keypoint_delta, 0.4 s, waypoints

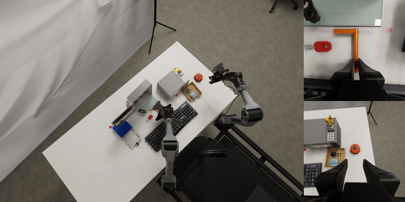R 429 1234 549, -32 86 41, 80 1 60, 39. L 63 1417 317, -14 98 16, 68 -2 73, 10. Camera 1434, -1 96 28, 100 1 0

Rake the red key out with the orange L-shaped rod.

R500500500497500497504500503 L506505499496501488509500502
